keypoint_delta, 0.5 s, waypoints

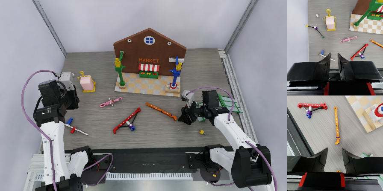R 185 882 383, -71 63 33, 55 19 82, 51. L -337 729 402, 0 65 76, 100 -1 1, 22. Camera 966, -2 87 50, 100 2 0

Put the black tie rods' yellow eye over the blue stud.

R527550481475433528461407529 L500500500504500500495500500
